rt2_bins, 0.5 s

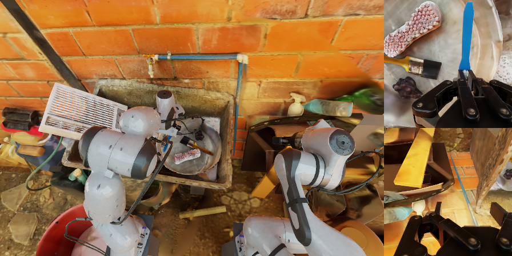R 349 -363 406, 48 0 -87, 1 100 1, 89. L 520 169 112, 0 -2 -100, 20 98 -2, 13. Camera -109 21 1187, 53 2 -85, 7 -100 2

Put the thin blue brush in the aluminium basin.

0 128 128 128 128 128 128 0 125 120 94 128 128 145 255
